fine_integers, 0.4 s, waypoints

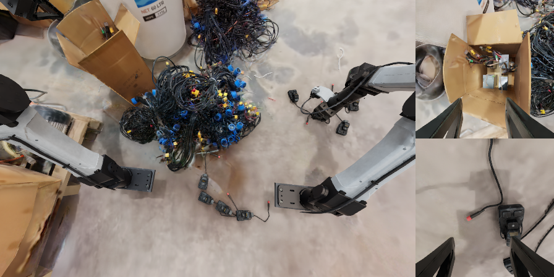R 373 -462 83, -1 1 -100, 69 -72 -2, 62. L 435 472 465, 52 -10 -85, -61 -74 -29, 50. Camera 49 -2 738, 23 7 -97, 10 -99 -4
37313,-46231,8337,-28984,-11655,102,6179,43506,47247,46549,-27096,10915,-8258,4962

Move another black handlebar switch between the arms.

39971,-50629,6879,-28384,-13193,201,6206,43507,47244,46544,-27104,10914,-8255,4992
